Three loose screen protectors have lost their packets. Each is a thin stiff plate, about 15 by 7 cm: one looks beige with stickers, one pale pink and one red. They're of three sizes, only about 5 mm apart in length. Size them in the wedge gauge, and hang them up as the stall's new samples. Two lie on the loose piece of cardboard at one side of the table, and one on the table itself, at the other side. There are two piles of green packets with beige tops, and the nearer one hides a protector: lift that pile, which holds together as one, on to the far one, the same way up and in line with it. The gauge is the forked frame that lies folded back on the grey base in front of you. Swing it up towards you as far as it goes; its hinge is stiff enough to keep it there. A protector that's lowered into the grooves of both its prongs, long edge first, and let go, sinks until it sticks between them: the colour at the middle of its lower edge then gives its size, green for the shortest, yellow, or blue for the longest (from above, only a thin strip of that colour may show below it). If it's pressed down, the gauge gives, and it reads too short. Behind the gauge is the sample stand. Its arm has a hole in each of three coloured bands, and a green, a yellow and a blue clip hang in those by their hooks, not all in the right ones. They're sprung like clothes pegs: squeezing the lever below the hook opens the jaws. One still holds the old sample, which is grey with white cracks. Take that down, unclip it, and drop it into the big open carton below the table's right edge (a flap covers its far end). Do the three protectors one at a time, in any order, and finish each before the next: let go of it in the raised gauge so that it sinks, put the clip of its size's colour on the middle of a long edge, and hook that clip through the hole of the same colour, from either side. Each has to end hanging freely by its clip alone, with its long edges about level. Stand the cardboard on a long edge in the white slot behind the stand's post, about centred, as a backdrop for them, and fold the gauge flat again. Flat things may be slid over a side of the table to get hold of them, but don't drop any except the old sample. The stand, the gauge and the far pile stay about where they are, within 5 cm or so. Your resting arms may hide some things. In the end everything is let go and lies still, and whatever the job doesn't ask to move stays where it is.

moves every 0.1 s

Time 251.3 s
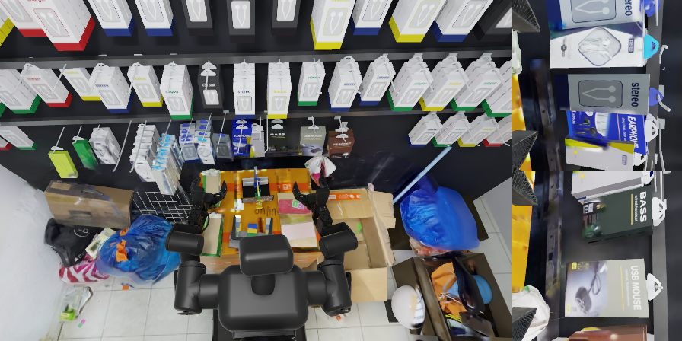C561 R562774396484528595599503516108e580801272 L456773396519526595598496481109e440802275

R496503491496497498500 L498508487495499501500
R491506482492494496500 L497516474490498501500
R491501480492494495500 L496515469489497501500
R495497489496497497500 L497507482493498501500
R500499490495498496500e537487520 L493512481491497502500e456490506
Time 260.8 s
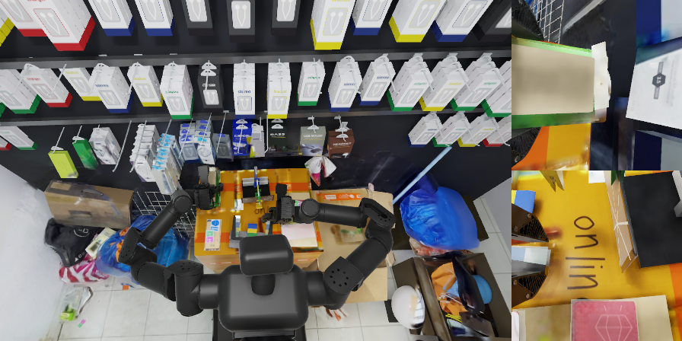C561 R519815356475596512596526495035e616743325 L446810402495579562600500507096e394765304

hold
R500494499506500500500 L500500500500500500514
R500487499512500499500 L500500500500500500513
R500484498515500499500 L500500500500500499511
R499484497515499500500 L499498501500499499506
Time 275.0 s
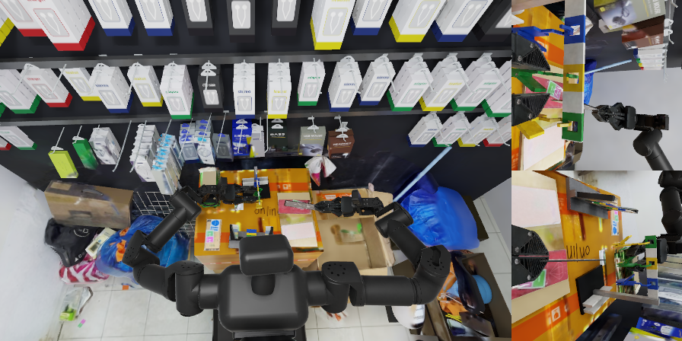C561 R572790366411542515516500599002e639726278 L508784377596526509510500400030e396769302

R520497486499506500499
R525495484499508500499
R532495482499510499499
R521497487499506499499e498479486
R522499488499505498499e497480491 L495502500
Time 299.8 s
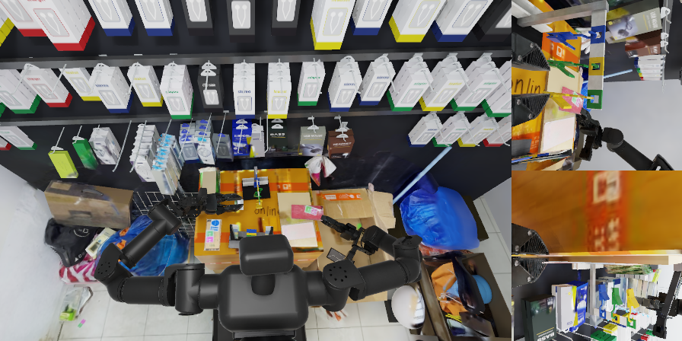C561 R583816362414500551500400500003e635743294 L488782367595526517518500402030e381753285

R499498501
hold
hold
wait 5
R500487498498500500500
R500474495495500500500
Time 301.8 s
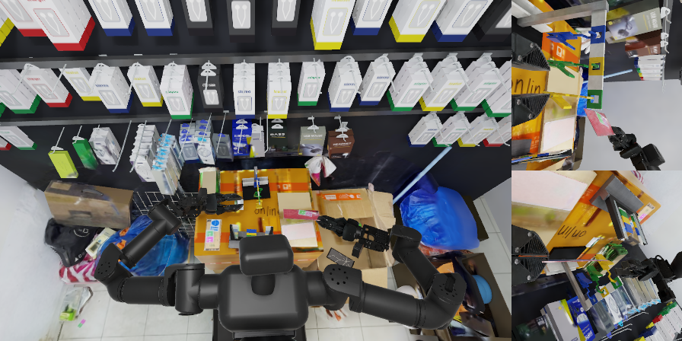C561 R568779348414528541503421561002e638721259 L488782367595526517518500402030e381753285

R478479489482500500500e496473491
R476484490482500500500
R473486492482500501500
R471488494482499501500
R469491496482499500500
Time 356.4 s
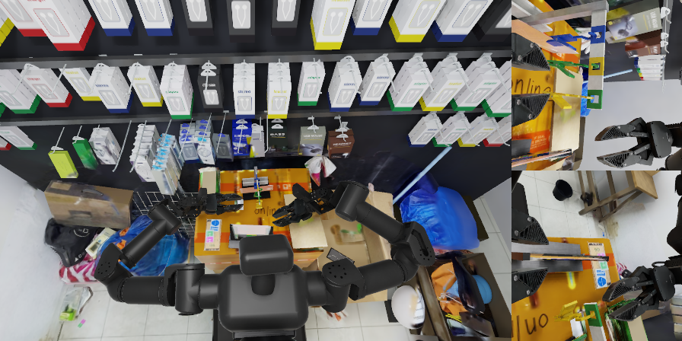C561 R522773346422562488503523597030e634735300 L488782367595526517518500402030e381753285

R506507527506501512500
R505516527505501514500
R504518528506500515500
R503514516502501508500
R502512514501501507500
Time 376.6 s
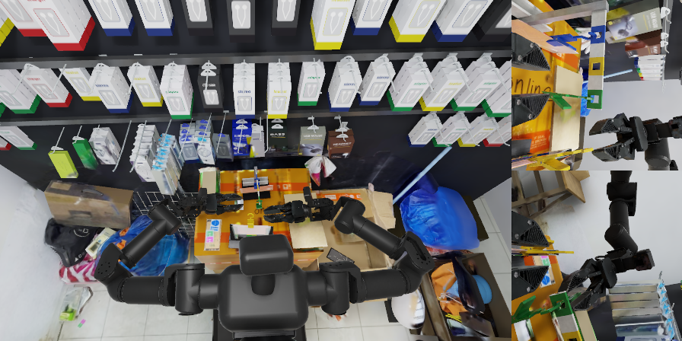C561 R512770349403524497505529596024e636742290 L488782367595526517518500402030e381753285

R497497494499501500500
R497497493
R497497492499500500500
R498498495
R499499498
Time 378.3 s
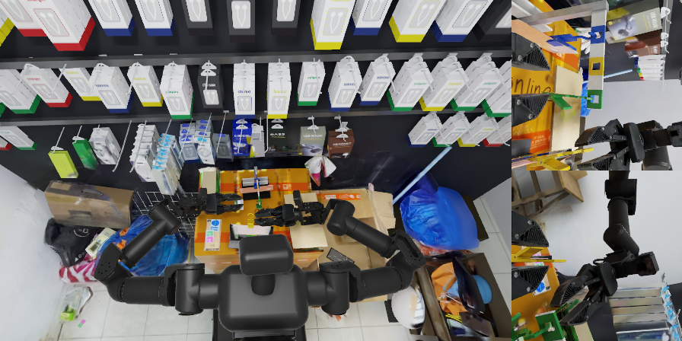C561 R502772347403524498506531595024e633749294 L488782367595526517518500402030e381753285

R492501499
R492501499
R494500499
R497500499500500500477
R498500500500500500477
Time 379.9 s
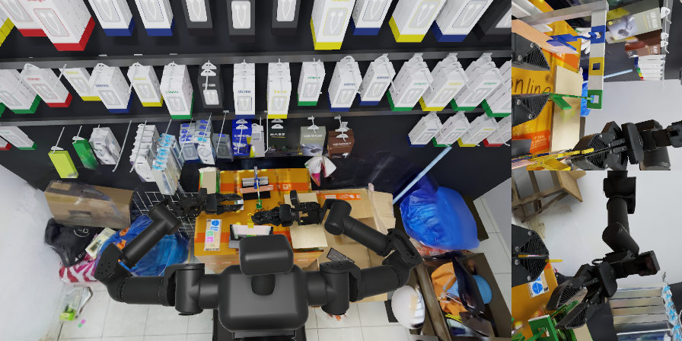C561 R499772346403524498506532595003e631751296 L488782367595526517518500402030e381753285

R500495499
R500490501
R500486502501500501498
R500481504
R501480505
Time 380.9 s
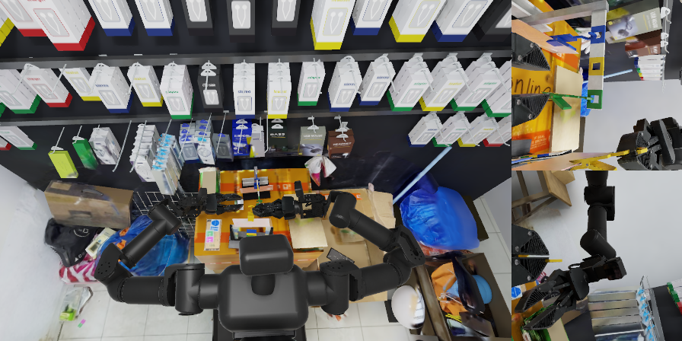C561 R500755349402519498504532595003e632746297 L488782367595526517518500402030e381753285

R511479509504502500498
R522487506507502499498
R533494504509503499498
R534502502509504498498
R534505501508504497498
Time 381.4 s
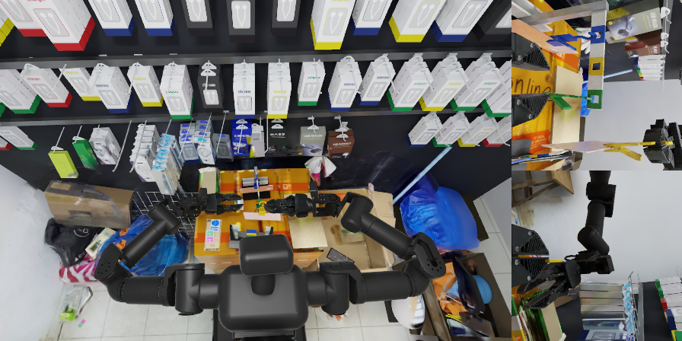C561 R513749351402519505508518598003e638729286 L488782367595526517518500402030e381753285

R536504500508503497498
R539505500509504497498
R525506500505503498498e495459484
R524509503504503498498e494472489
R530508505507504498498
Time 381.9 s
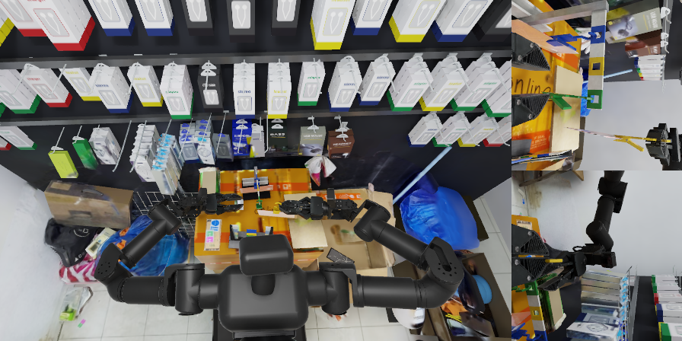C561 R528749351403520512513505599003e637708276 L488782367595526517518500402030e381753285

R524508506505504498498
R513515513502504499498
R509521521502505500498
R507526526501507500498
R503526526500506500498
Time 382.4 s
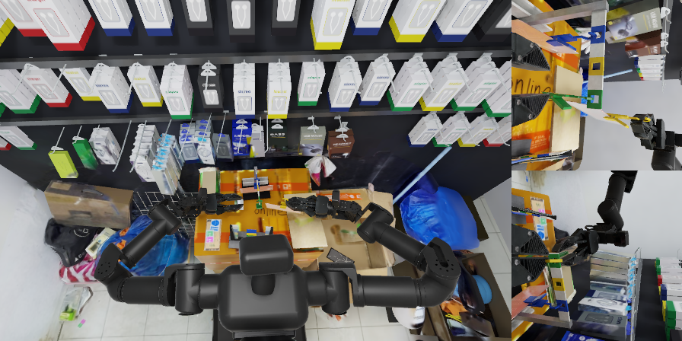C561 R534759360405520522523501597003e638712277 L488782367595526517518500402030e381753285

R501526525500506500498
R500515517501504500498
R494512514500499500498
R488513519501497499498
R479510522501493500498
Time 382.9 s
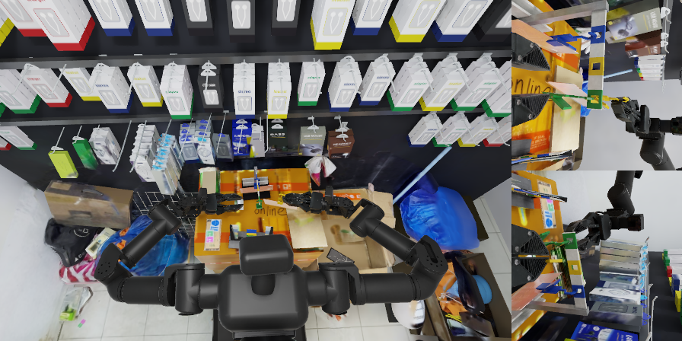C561 R531769369405522521522502597003e638730284 L488782367595526517518500402030e381753285

R473505522501488501498
R479499519502492502498
R482498517502493501498
R483502513502492500498
R483502513502493501498
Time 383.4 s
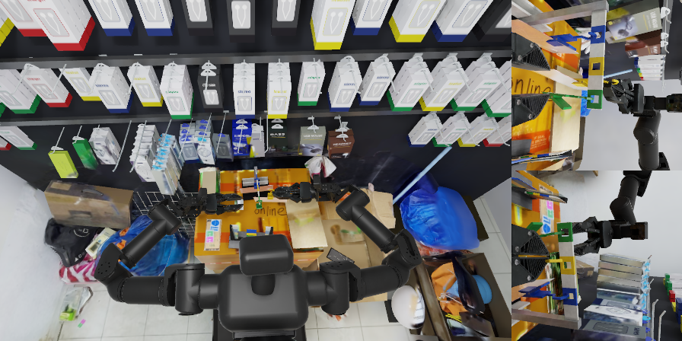C561 R522771375402521506507501600003e631751296 L488782367595526517518500402030e381753285

R488503510501495500498
R490503508500495500498
R492503506501495500498
R493503505501496500498
R494503504500497500498
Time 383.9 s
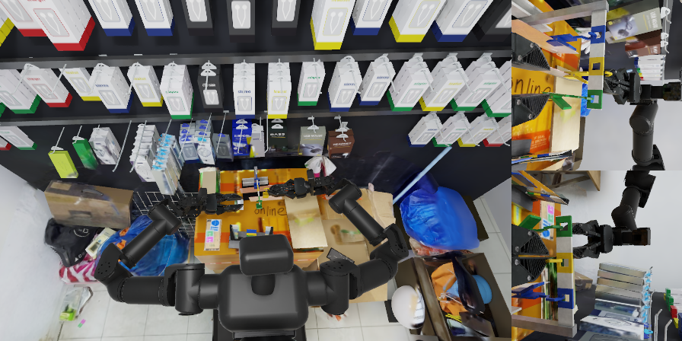C561 R516773378402520496496501600003e624758305 L488782367595526517518500402030e381753285

R495504504500497500498
R495504503501496500498
R495503504501497500498
R497501503
R499501502
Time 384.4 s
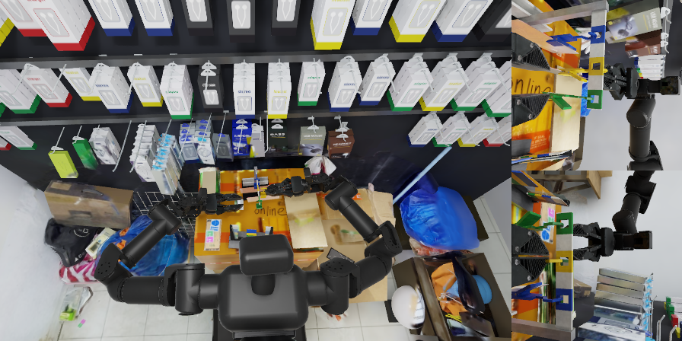C561 R514775379402520491491501600003e621761308 L488782367595526517518500402030e381753285

R501501502
R501501502
hold
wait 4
R496499500
R493499500
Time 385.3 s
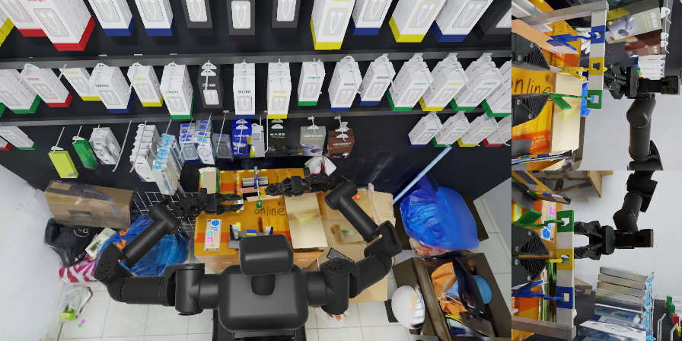C561 R513775379402520491491500600003e621761309 L488782367595526517518500402030e381753285

R491500498
R491501498
R491503498
R492504499
R496503499
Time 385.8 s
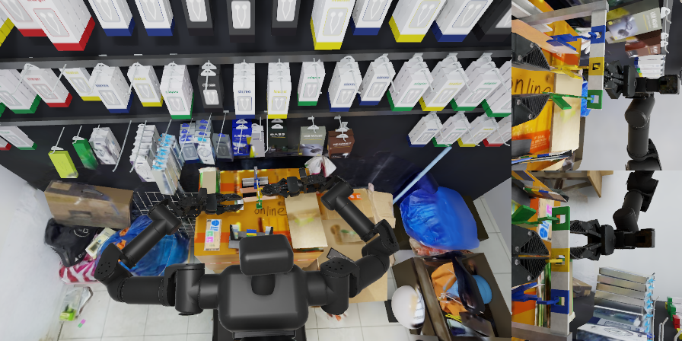C561 R509776379402520491491500600003e619762310 L488782367595526517518500402030e381753285

R496503499
R495503499
R496502499
R498502499
R498503499
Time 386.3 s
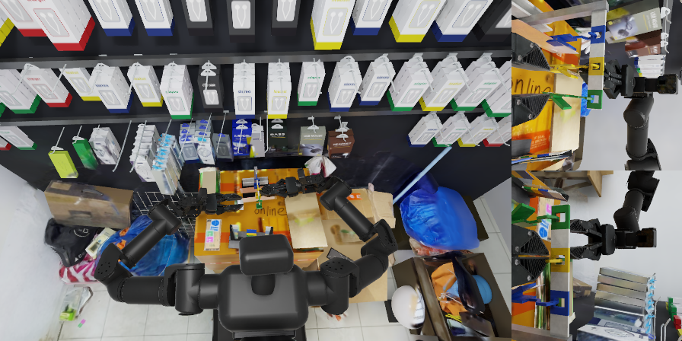C561 R508776379402520491491500600003e619763310 L488782367595526517518500402030e381753285

R499503500
R499502500
hold
hold
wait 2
R500503499500500499498 L487502492500502506469
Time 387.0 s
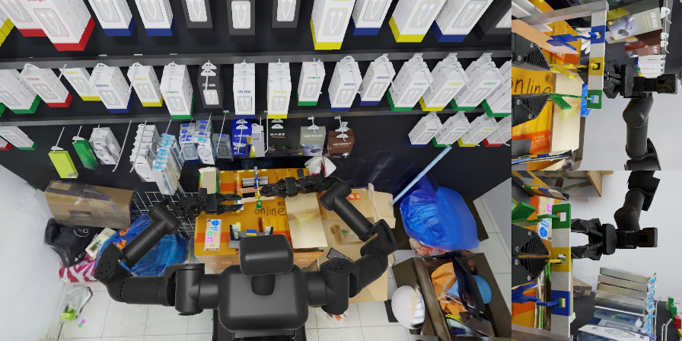C561 R508777379402520491491500600003e618763310 L488782367595527517517500402026e381751284

R500504498 L474504485499504511469
R500503498 L475502487500503511479
R500502499500500500515 L476503486500503511500
R500501500500500500515 L472504481500504513500
R500501500500500499512 L475503485500504511500
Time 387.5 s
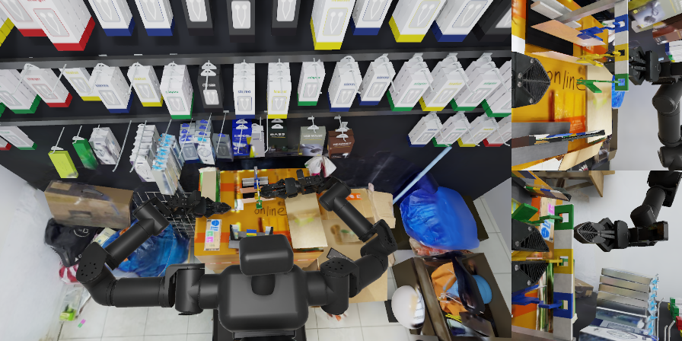C561 R507778379403521491491500600014e619763310 L474784360588546511511503401000e377731280

R500500500500500499505 L476505483499504512500
L474508479499505514500
L482505485499504510500
R515497502 L489508484499504511500
R528495504 L490514478500505515500
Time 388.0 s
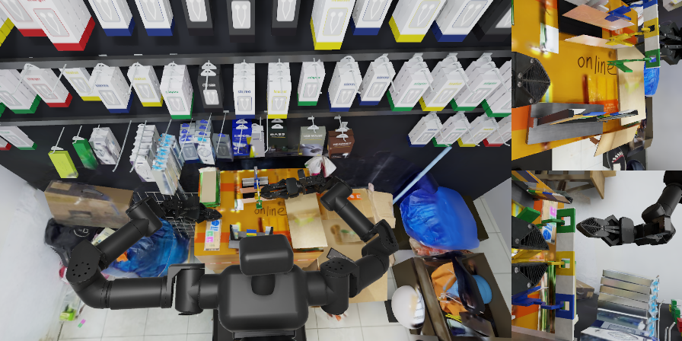C561 R511777378403522490490500600016e620762309 L464788351576565504502504400000e377716278

R532497503500502500516 L494516475500506517500
R529501498500503499516 L499518475499506517500
R525509487500504497512 L503517477500505515500
R522515479500506496505 L504515479500505513500e502492506
R518516476499506497500 L504513482499504511500
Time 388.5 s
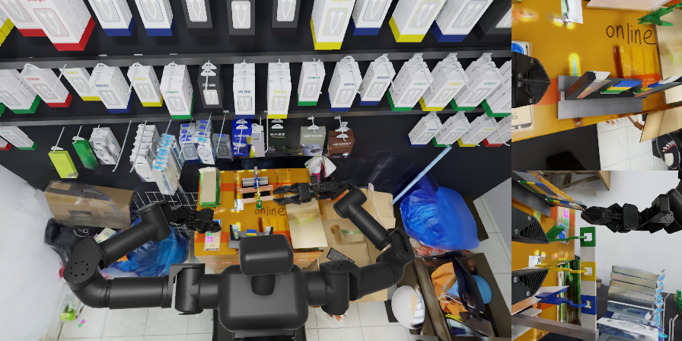C561 R523780374403525498498499600032e629755299 L463797340556583499493503400000e378710279

R510510485499503498500 L505518482500505512500
R503504495 L506521482500505512500
L507516485499504509500
L506514490499503506500
L505514494500503505500
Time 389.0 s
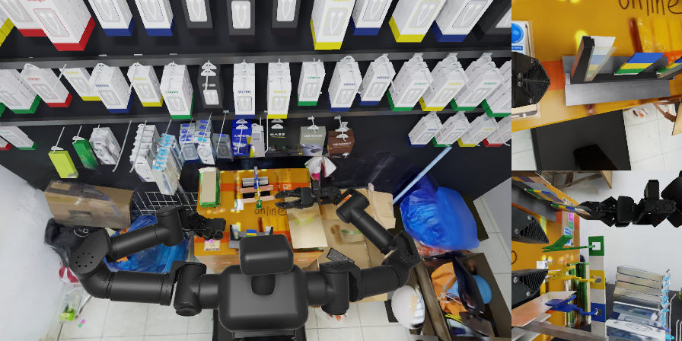C561 R525782371404526500500500600032e631752296 L464806334540591497486502401000e379713287

L503514493499502505500
L502512494499502505500
L502510496499502504500
L502508497499502503500
L501508497499501503500
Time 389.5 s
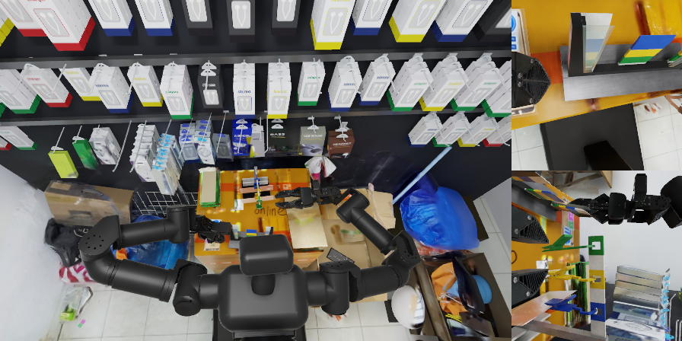C561 R525782371404526500500500600032e631752296 L465811332534594495483501401000e383707297

L501508498500501503500
L501507498500501503500
L501504498
L500502499
hold
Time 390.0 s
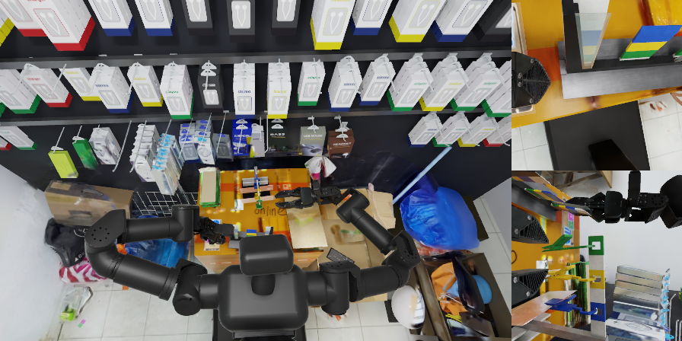C561 R525782371404526500500500600032e631752296 L466813331531595494482500402000e386705302

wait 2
L499503500
L499506500
L500508500
L500507500
L500504500
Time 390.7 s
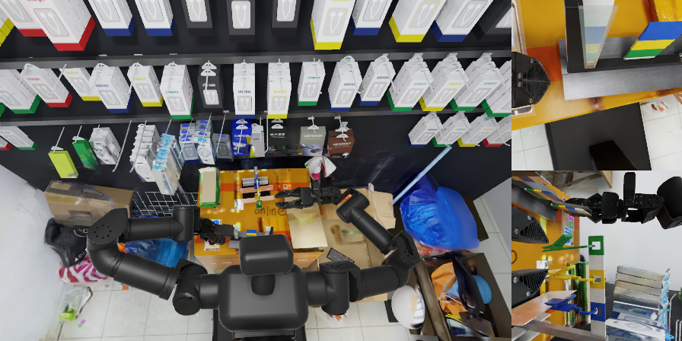C561 R525782371404526500500500600032e631752296 L465816331531595495483500402000e386706303

L501503500
L501503500
L501502500
L500502500
L500502500
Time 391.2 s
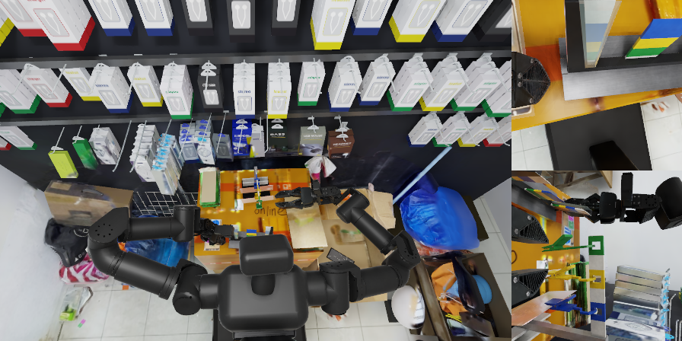C561 R525782371404526500500500600032e631752296 L466817331530595495482500402000e386706304

L500502500
L500500500
hold
L500499500
hold
hold
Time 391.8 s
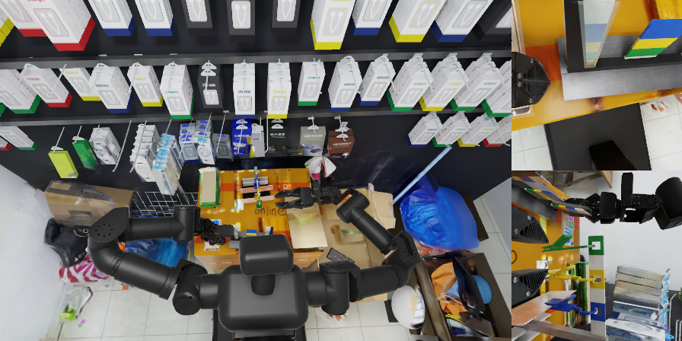C561 R525782371404526500500500600032e631752296 L466817331531595495482500402000e386706304

L499500500
L498501500
L494502500
L492501500
L490501500
L489501501
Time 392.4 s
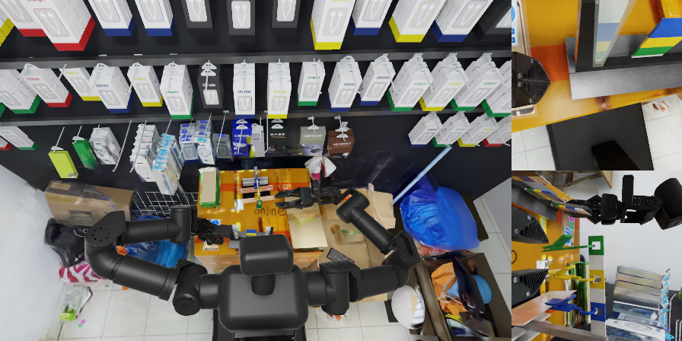C561 R525782371404526500500500600032e631752296 L463817332531595495482500402000e384707300

L489501501
L489501501
L489501500
L490501501
L490501501
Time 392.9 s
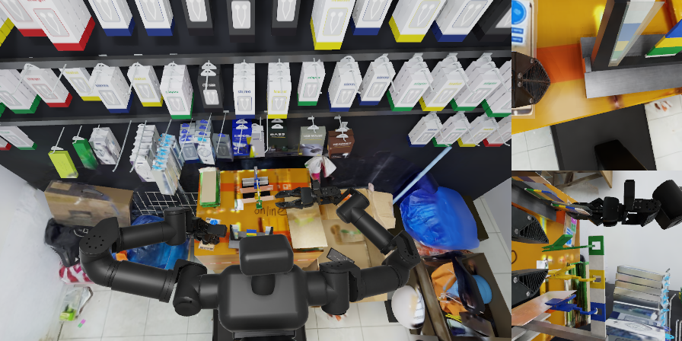C561 R525782371404526500500500600032e631752296 L458817332531595494482500402000e382708294

L489501501
L489501501
L489501501
L489501501
L489501501e501493494
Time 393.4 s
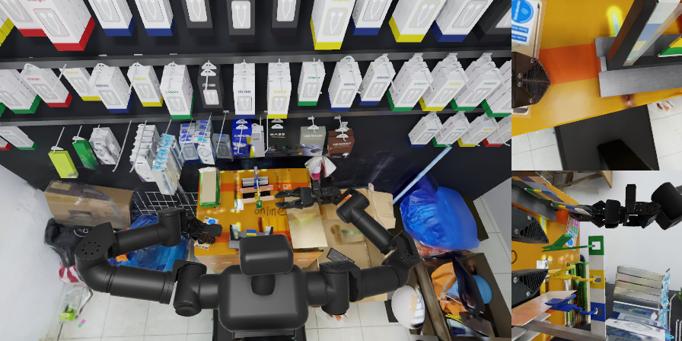C561 R525782371404526500500500600032e631752296 L453817332531595494482500402000e381708290

L489501501e501492495
L488501501
L488501501
L488501500
L489501500
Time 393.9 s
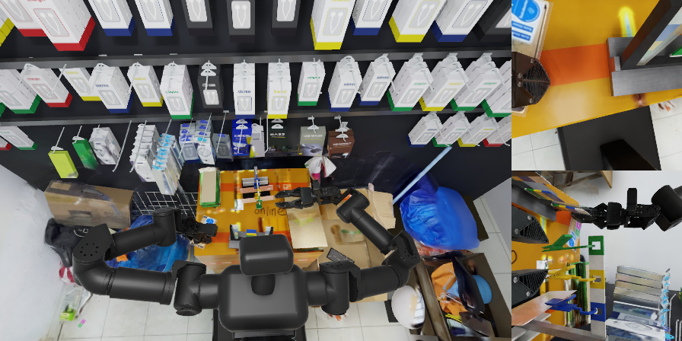C561 R525782371404526500500500600032e631752296 L449817333531595495482500402000e381705287

L490501500
L492501501
L491502501
L491501500
L491501500
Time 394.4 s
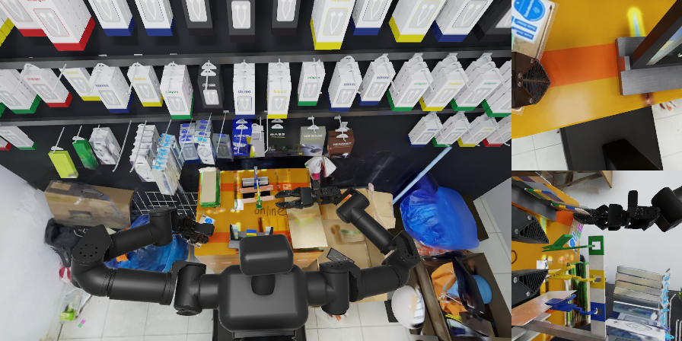C561 R525782371404526500500500600032e631752296 L446817333531595495482500402000e381703286

L494502500
L497501500
L497501500
L497501500
L498501500
L498501500
L498501500
L498501500
L498501500
L498501500
L496493500497495495500
L494484500493489491500
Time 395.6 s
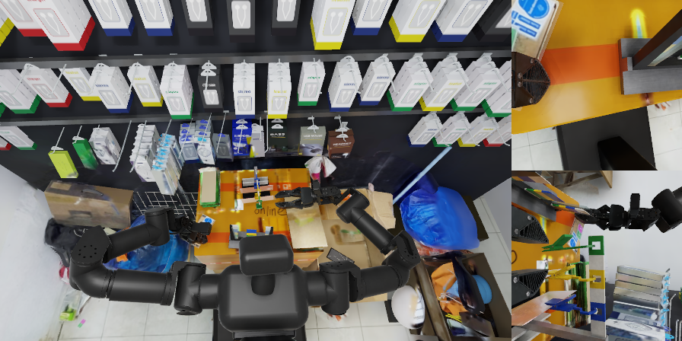C561 R525782371404526500500500600032e631752296 L444815332536593492487496401000e382702284

L492482502492487489500
L493484502493487489500
L491488501492487489532
L491490500492488488532
L491493501493487488526
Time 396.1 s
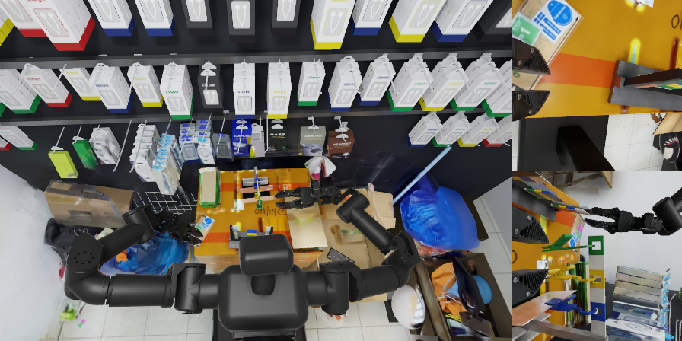C561 R525782371404526500500500600032e631752296 L440808332556582489508481402025e382700279

L491495500492487489510
L491497499492487489500
L491498499492487488500
L491498498492487488500
L490498499492487488500
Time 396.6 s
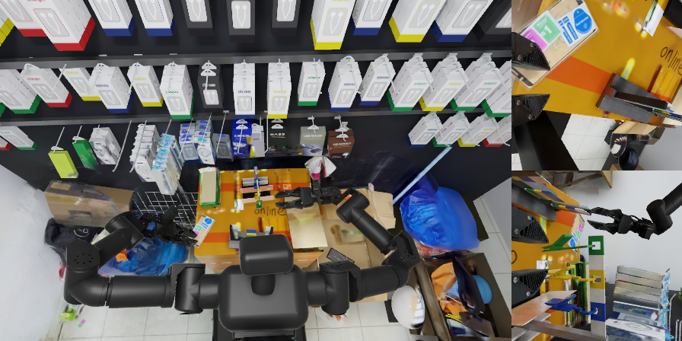C561 R525782371404526500500500600032e631752296 L435807332574567492525462411031e380703277

L490498499492487488500
L491498499492487488500
L491498499492488488500
L490499499492488489500
L491499499492487489500
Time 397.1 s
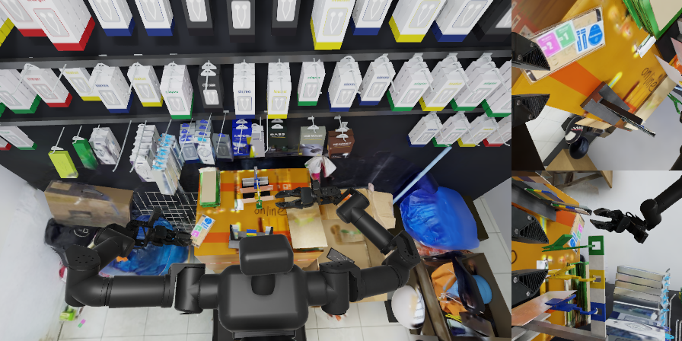C561 R525782371404526500500500600032e631752296 L431805332586551501534445424031e379707276

L491498498492487488500
L491499498492488488500
L491500498492488488500
L492500498492487488500
L492502497492487489500
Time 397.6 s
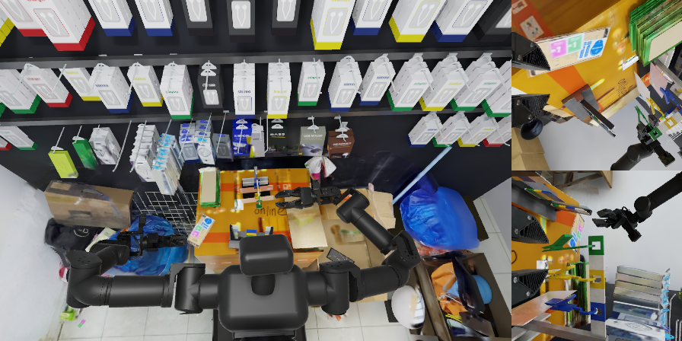C561 R525782371404526500500500600032e631752296 L425804331593532517536425444031e378712275

L492503497491488489500
L492503497491488488500
L493504497492487488500
L494505497492487488500
L495506496491487488500
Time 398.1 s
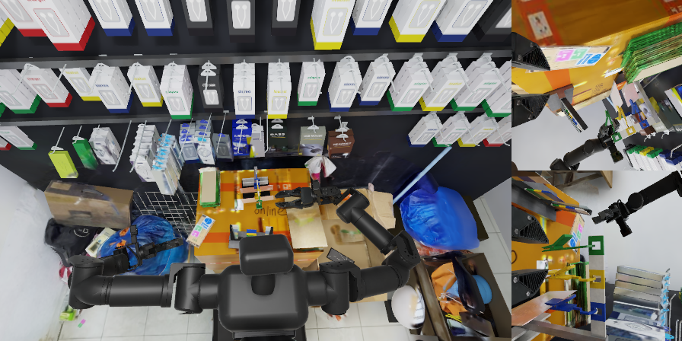C561 R525782371404526500500500600032e631752296 L421805330592516535529411465031e377717274

L495507496491488488500
L496509495492488488500
L496510496492487488500
L497510496491487488500
L497511496491488488500
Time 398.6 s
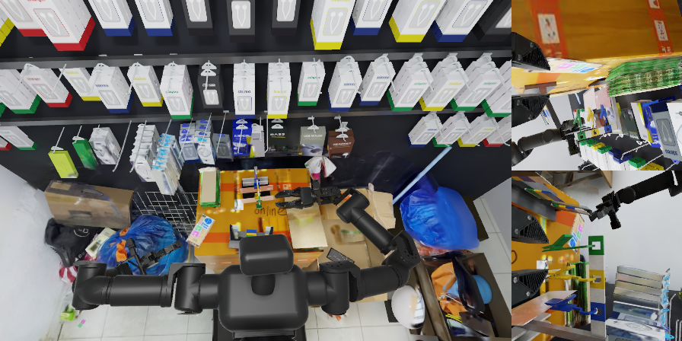C561 R525782371404526500500500600032e631752296 L418810329584505554515402486031e376723274

L497511496492488488500
L497511496492488488500
L501511499494492492500
L504510502497496496500
L504507504499497498500
